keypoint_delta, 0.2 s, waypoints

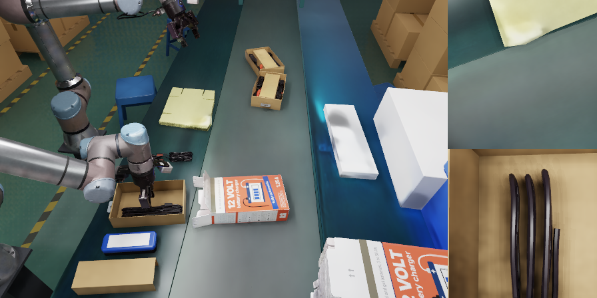R -265 895 615, 1 99 -13, -7 13 99, 61. L -125 538 1134, 44 87 -24, 47 0 88, 87. Camera 961, 0 71 70, 100 0 0

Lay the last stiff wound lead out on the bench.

R497519493499500504500499495 L500500500502500504498500496
